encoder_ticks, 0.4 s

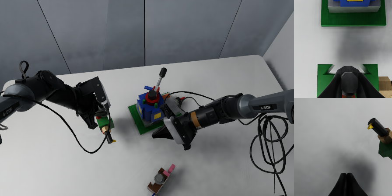R joints 23 113 -46 -88 -47 -17, 269 -18 100, 4 82 -57, 62 42 66, 0. L joints -7 107 -66 -39 47 91, 365 150 127, 13 -48 -87, -96 -27 1, 17. Camera 10 48 710, 55 -8 -83, -14 -99 0
2310,3333,1521,1047,1511,1855,0,1963,3262,1292,1605,2580,3088,17

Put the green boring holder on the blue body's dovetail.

2277,3311,1544,1086,1498,1965,0,1871,3276,1167,1665,2627,2923,0
